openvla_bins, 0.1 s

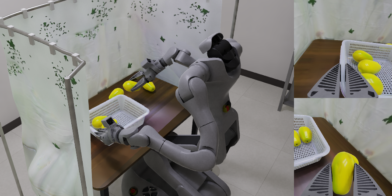R -95 -79 2071, -77 53 35, -22 -74 64, 66. L -255 181 1741, -58 2 81, 69 -51 51, 14. Camera 1235, 0 -83 -56

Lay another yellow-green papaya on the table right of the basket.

130 129 138 129 132 128 126 128 128 128 128 128 128 15
